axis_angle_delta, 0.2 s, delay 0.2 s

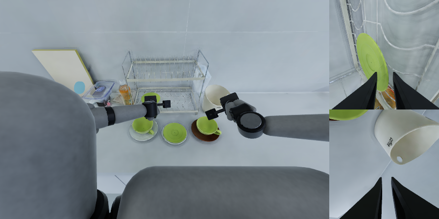R 465 -252 168, 65 -38 -66, 76 36 54, 15. L 593 147 65, 77 9 -64, -63 -6 -77, 26. Base. Camera 63 61 564, 70 1 -72, 0 -100 0

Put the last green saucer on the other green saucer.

right position: 0.0 0.0 0.0; gripper: 1.6
left position: 0.1 0.1 -0.1; gripper: 2.6
base: 0.0 0.0 0.0
